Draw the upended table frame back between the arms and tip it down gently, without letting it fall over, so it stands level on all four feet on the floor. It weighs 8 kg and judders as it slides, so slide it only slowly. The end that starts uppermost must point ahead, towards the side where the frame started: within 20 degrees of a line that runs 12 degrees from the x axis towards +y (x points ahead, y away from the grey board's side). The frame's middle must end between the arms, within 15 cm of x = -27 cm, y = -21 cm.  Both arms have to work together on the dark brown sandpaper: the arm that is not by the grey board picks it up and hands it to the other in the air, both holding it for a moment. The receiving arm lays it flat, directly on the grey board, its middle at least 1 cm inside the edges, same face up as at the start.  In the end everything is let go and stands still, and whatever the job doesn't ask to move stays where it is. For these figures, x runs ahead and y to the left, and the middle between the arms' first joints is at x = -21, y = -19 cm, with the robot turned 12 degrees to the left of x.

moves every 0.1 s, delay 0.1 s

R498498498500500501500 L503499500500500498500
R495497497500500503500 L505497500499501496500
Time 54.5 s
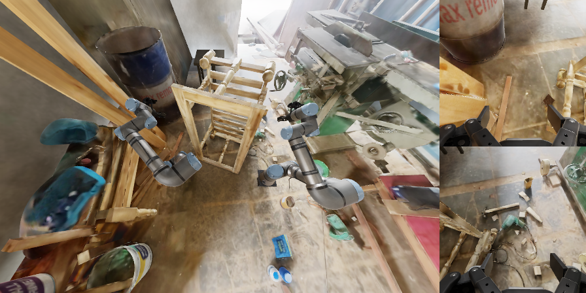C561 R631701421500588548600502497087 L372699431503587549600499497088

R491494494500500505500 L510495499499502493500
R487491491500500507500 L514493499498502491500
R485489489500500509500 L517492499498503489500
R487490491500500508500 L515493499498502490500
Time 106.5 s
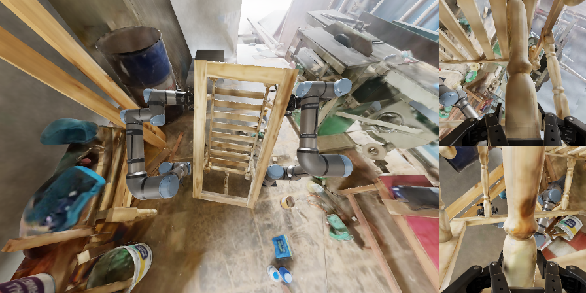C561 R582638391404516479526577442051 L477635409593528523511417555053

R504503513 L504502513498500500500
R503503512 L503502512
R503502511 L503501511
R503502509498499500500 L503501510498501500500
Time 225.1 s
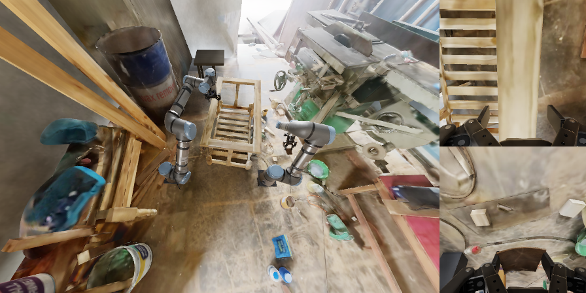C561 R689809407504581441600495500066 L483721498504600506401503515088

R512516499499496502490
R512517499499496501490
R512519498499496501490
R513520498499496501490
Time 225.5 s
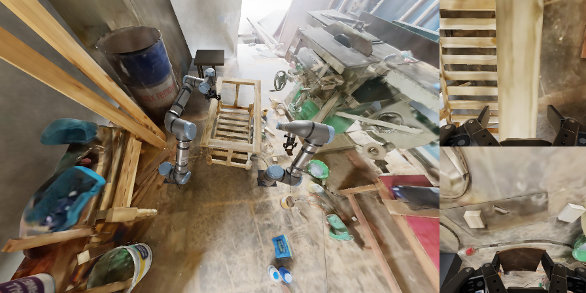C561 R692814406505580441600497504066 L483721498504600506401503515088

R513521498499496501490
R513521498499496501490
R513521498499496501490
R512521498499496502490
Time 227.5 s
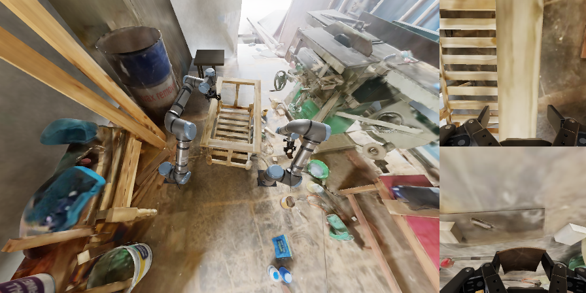C561 R701831404508579439599500513066 L483721498504600506401503515088

R501505500
R501504500500499500490
R501504501
R501504500
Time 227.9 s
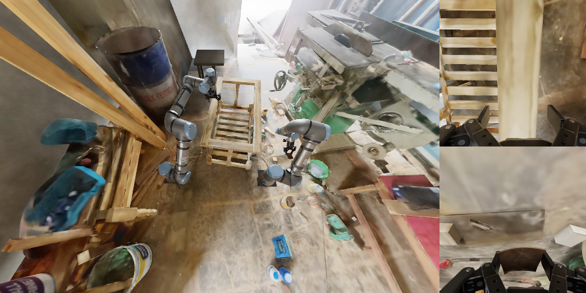C561 R701833404508579439599500513066 L483721498504600506401503515088

R500504500
R500505500
R500505500
R500505500
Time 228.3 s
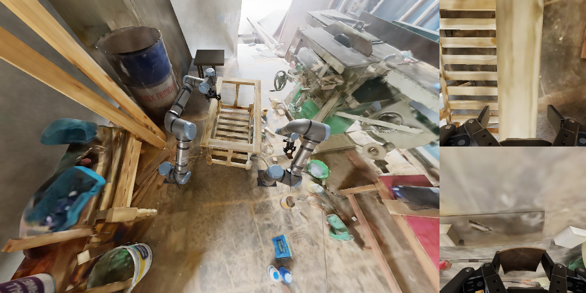C561 R701833404509579439599500514066 L483721498504600506401503515088

R500505500
R500504500
R500504500
R500503500
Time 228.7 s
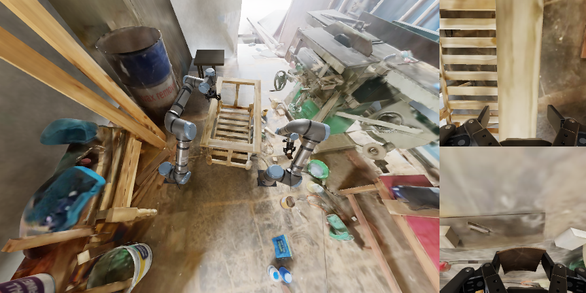C561 R701834404509579439599500514066 L483721498504600506401503515088

R500502500
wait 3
R500503500
R499504500500499500490
R498510501500497500490
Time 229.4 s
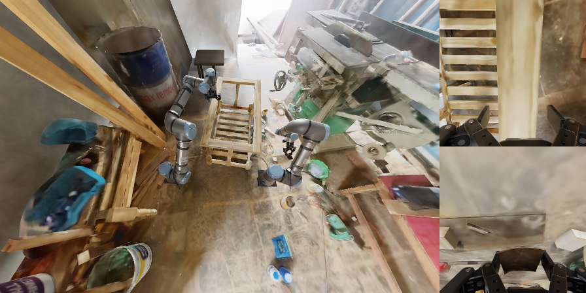C561 R701835404509579439599500514066 L483721498504600506401503515088

R497514501500496500490
R496519501500496500490
R496521501500496500490
R496519501500497500490
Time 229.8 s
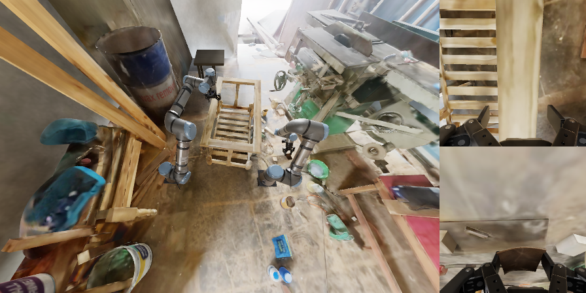C561 R701838404510579439599500516066 L483721498504600506401503515088

R497518501
R497516501
R498514500
R498512500
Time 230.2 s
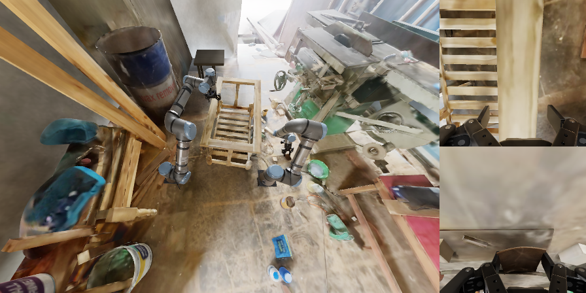C561 R700843405511579439598500518066 L483721498504600506401503515088

R499510500
R499508500
R500506500
R500505501
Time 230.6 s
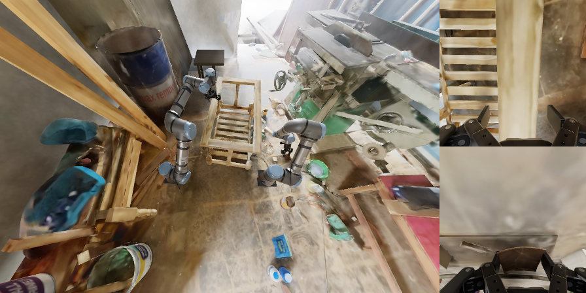C561 R700845404512579439598500519066 L483721498504600506401503515088

R500503501500499500514
hold
R500500501500499500513
R500500501500500500513
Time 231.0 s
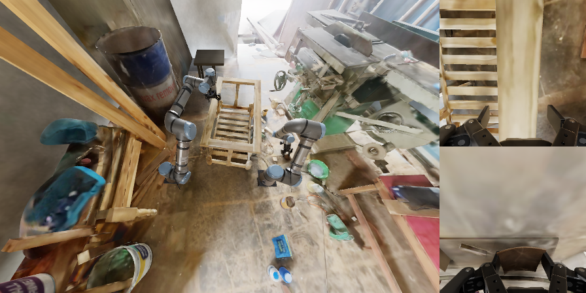C561 R700846404512579439598500519066 L483721498504600506401503515088

R500500500500500500510
hold
R500496500
R500492501
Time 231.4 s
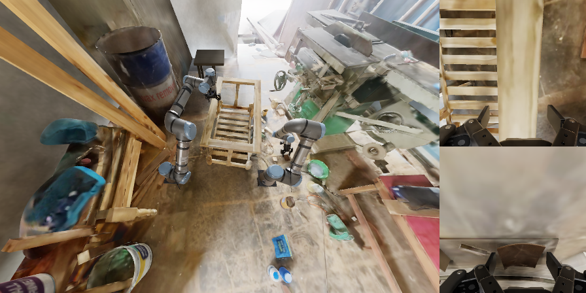C561 R700846404512578439598500519079 L483721498504600506401503515088

R500486502
R500481503
R499477503
R499478503
R499477505
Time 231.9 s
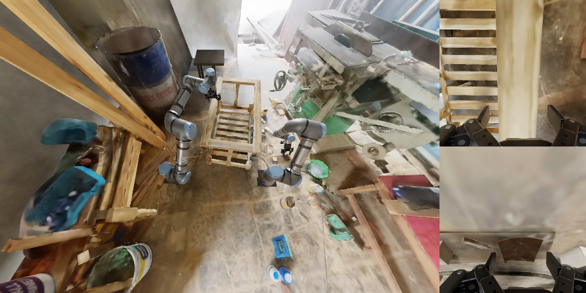C561 R700843405512578439598500519079 L483721498504600506401503515088

R499477506
R498476507
R499478507
R499480507
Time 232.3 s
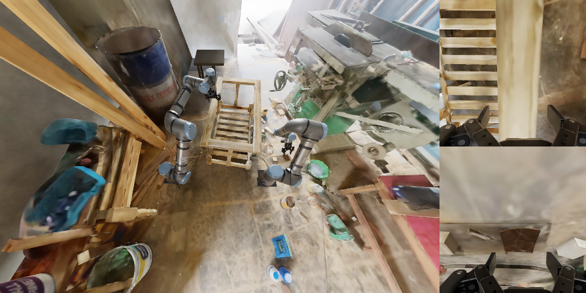C561 R700838406512578439598500519079 L483721498504600506401503515088

R499482507
R499487505
R499490504
R499494503
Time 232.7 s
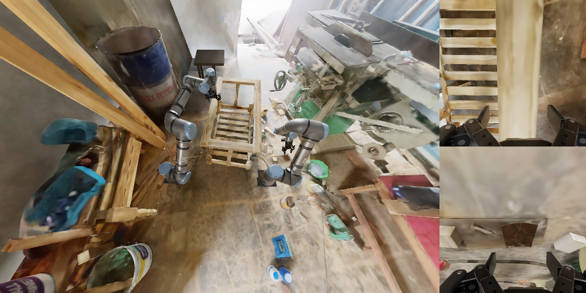C561 R699834407512578439598500519079 L483721498504600506401503515088

R500496502
R500497502
R500498502
R500498501
R500498501
R500498501
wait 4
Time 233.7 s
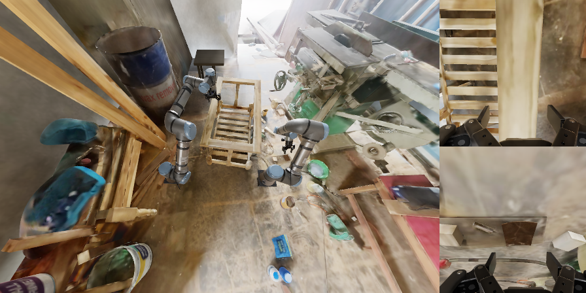C561 R699832407512579439598500519079 L483721498504600506401503515088

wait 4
R500495500500500500508
R500489500500500500508
R499484501500499501508
R499480502500499501508
R499477503
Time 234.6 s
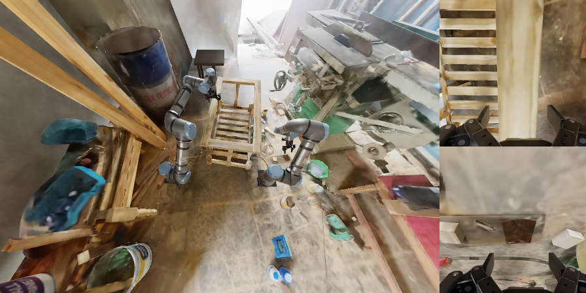C561 R699830408512579439598500519086 L483721498504600506401503515088

R499476503500498502500
R499476504
R499478503
R498478505501497502500
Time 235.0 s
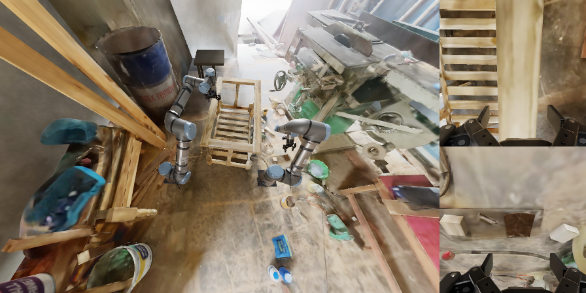C561 R699825408512579439598501520087 L483721498504600506401503515088

R497479507501495503500
R496479508501494504500
R495478509501493504500
R495478510501493505500
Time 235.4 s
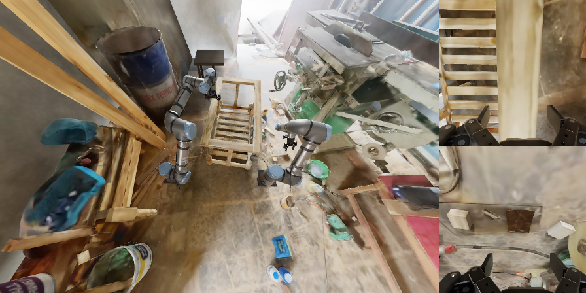C561 R698820410512579440597503524087 L483721498504600506401503515088

R495478510501493505500
R495478511501493505500
R495480510500494505500
R494480510500493505500
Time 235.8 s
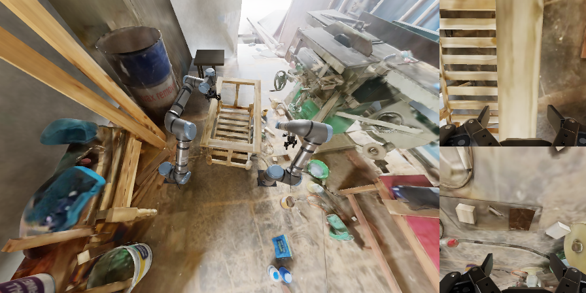C561 R697815412512580442596506528087 L483721498504600506401503515088

R494480510500493505500
R493480510501492505500
R493479510501492505500
R492479510501492505500
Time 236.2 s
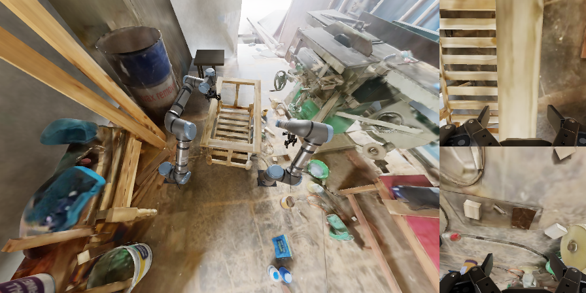C561 R696809415512581443593511535087 L483721498504600506401503515088

R492479511501491505500
R493480510501492505500
R492480510501492506500
R492480510501491506500
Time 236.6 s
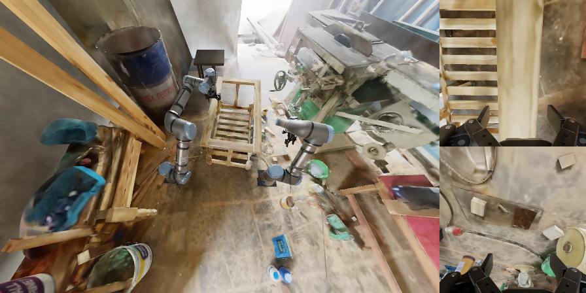C561 R694804417513582444590514541087 L483721498504600506401503515088

R491480510501491506500
R491480510501491506500
R491480510501490506500
R491479510501490506500
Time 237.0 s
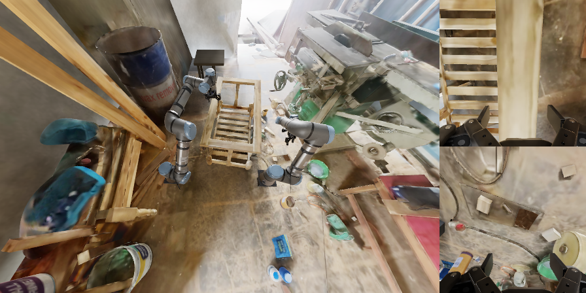C561 R692800420512583446586518548087 L483721498504600506401503515088

R493484507501492505500
R492484507501492505500
R491484507501492505500
R490483508501491505500
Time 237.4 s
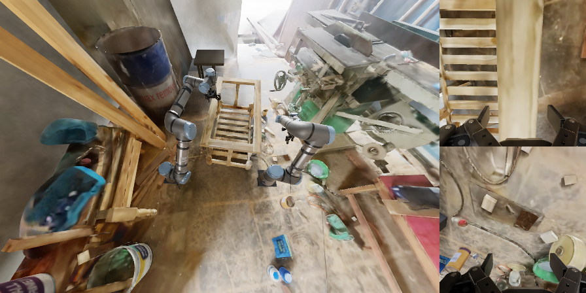C561 R690795422513584448582521554087 L483721498504600506401503515088

R489481508501490505500
R489481509501490506500
R490482508501491505500
R489483508501490506500
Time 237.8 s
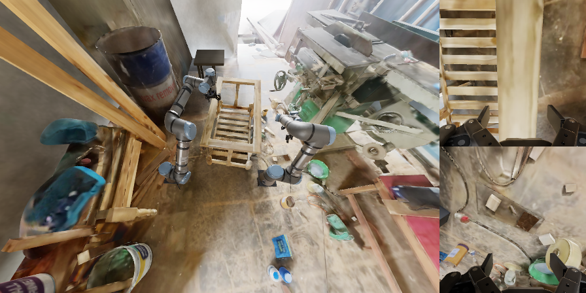C561 R688792423513585449577524559087 L483721498504600506401503515088

R489483507501490506500
R488482507501489506500
R487481507501488506500
R486481508501488506500
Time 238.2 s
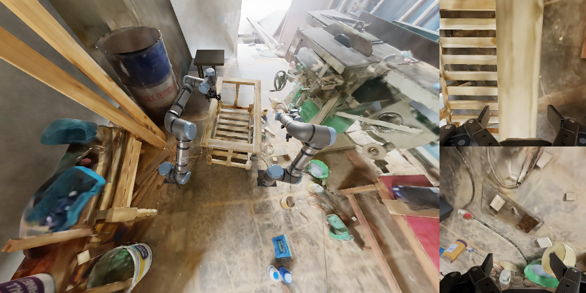C561 R685787425513586451571527566087 L483721498504600506401503515088

R485482508501488507500
R485482508501487507500
R484483508501487507500
R484483507501486507500
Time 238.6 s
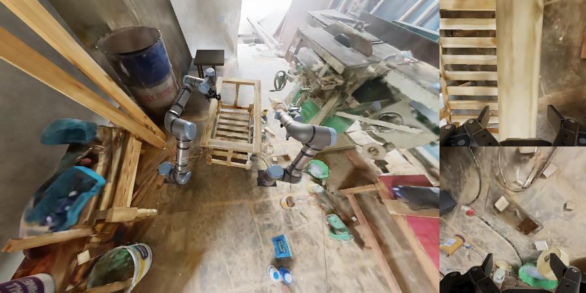C561 R682783427513587453562529572087 L483721498504600506401503515088

R486485506501488506500
R485486506501488506500
R484487506501488506500
R483487507501487507500
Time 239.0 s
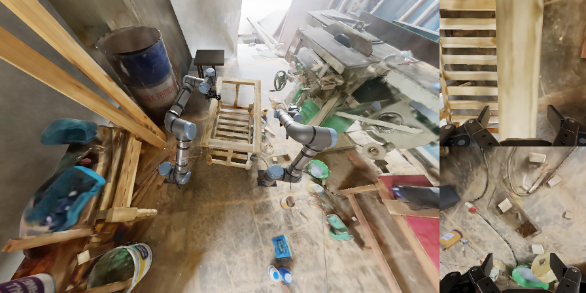C561 R678779429513589456551532580087 L483721498504600506401503515088

R482486507501486507500
R485489506501488506500
R485489506501488506500
R484490506501488506500
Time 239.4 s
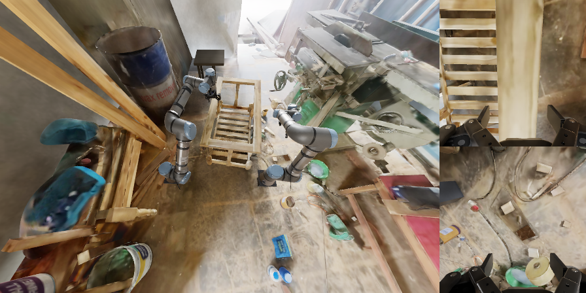C561 R674776431513590458541534585087 L483721498504600506401503515088

R483489507501487506500
R481489507501486506500
R485491506501488505500
R485491506501488505500
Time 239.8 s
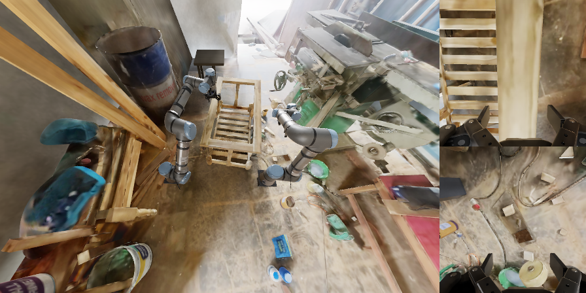C561 R670773432513591460530535589087 L483721498504600506401503515088

R484490506501488505500
R483490506501488506500
R481489507501487506500
R484490506501488505500
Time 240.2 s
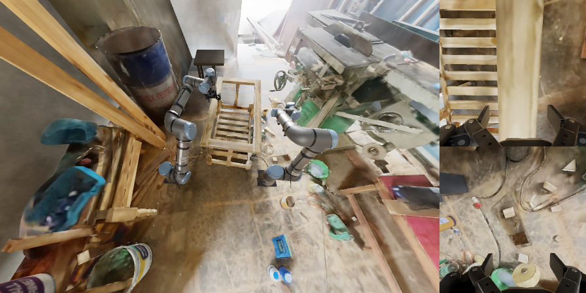C561 R666771434513592462520535592087 L483721498504600506401503515088

R484489507501488505500
R484488508500489505500
R484486508500488505500
R483485509500488505500
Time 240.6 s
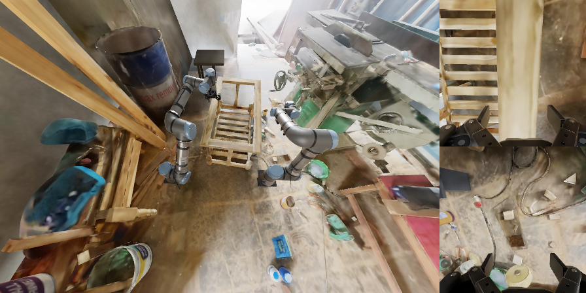C561 R662768436512593464509535593087 L483721498504600506401503515088

R483485509500488505500
R486488507501490504500
R486487507500491504500
R487486507500491504500
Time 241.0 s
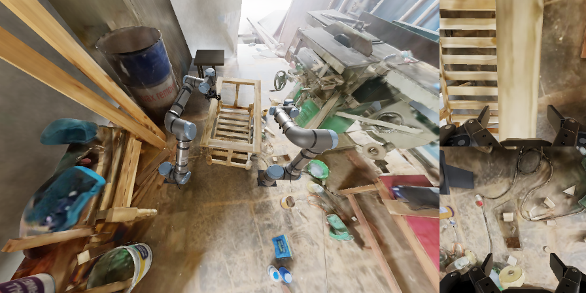C561 R658764438512593466499535594087 L483721498504600506401503515088

R486484507500491504500
R486483508500491504500
R486482508500490504500
R486482508500490504500
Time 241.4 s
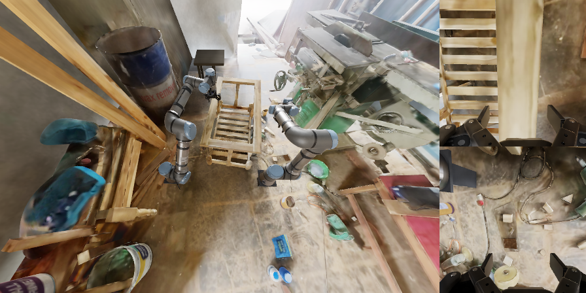C561 R655761440511594467491534593087 L483721498504600506401503515088

R487484507500491503500
R487483507500492503500
R488483506500492503500
R488481507500492503500
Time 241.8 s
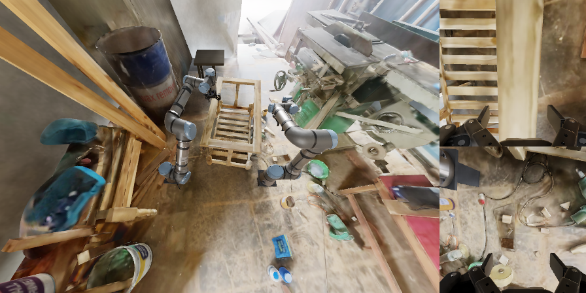C561 R652757441511594467483534592087 L483721498504600506401503515088

R487481507500492503500
R487480507500492503500
R487480507500492503500
R487480507500491504500
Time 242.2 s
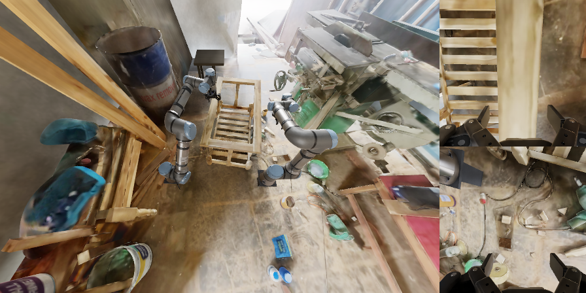C561 R649752443511594468476533591087 L483721498504600506401503515088

R488481506500492503500
R488481506500492503500
R488481506500492503500
R488480506500492503500
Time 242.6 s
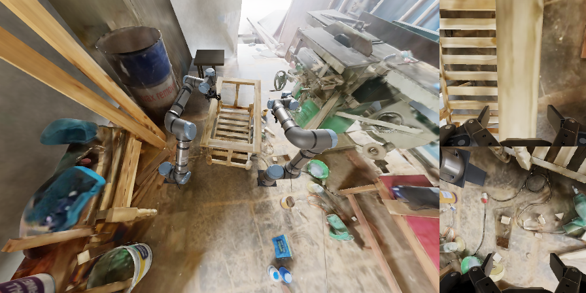C561 R646748445511595469469533589087 L483721498504600506401503515088

R488480506500492503500
R488480506500492503500
R488480506500492503500
R488480506500492503500
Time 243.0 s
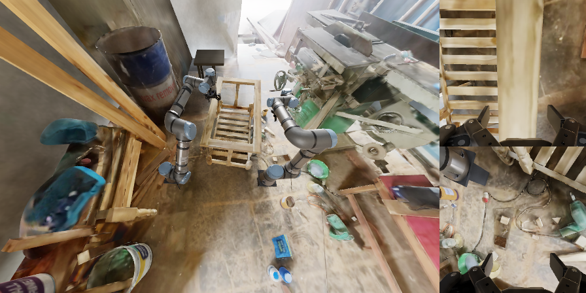C561 R643743446510595470462532587087 L483721498504600506401503515088

R488480506500492503500
R487480506500492503500
R487480506500492503500
R487480506500492503500
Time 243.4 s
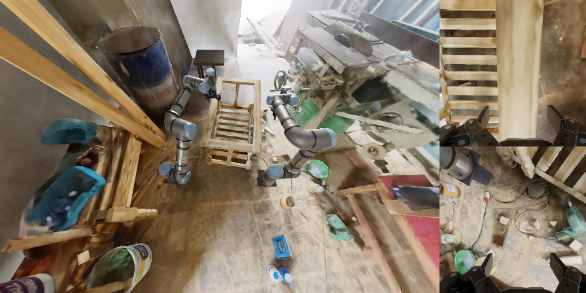C561 R640738448510595471456531584087 L483721498504600506401503515088

R487480506500491503500
R487480507500491503500
R487481507500491503500
R487481507500491503500
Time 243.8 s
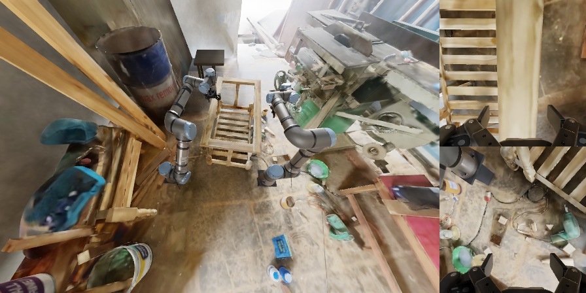C561 R637733449509595472449529581087 L483721498504600506401503515088

R488483506500492503500
R487484507501492503500
R487484507501492503500
R486484508501491503500
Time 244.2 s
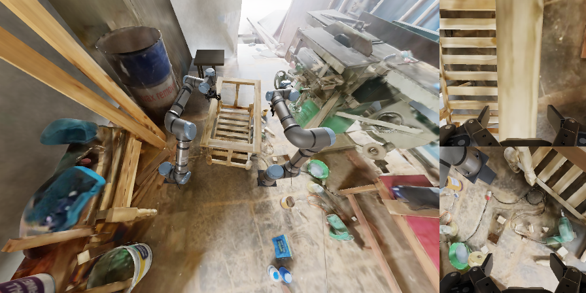C561 R634729451509596472444528578087 L483721498504600506401503515088

R485484509501491503500
R485484509501491503500
R485483509501491503500
R486484509500491503500
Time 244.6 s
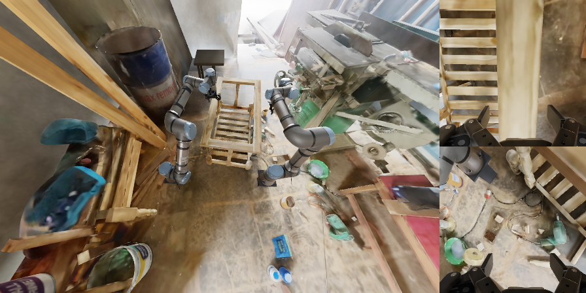C561 R631724453508596474437525574087 L483721498504600506401503515088

R485485510501491503500
R485487511501490503500
R484488512501490503500
R483488512501489503500
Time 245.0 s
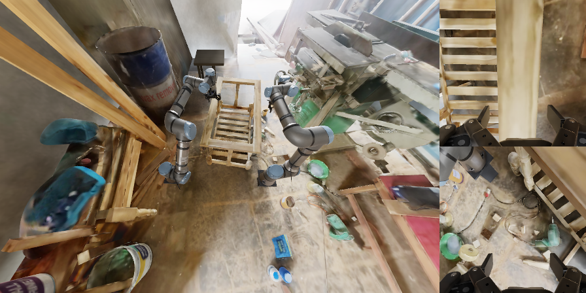C561 R627720455508597476431523569087 L483721498504600506401503515088

R483488512501489503500
R483488513502489503500
R486491510501492502500
R486492511502492502500
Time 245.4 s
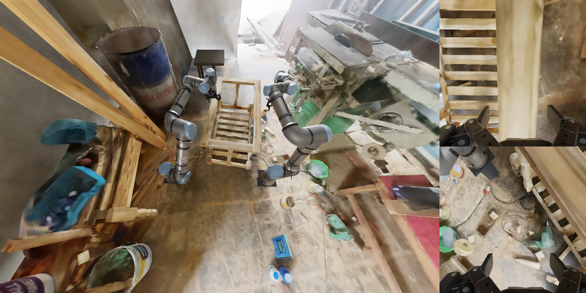C561 R624717458508597478425520563087 L483721498504600506401503515088

R485493512502491502500
R484494513502490503500
R483494515502490503500
R482494515502489503500
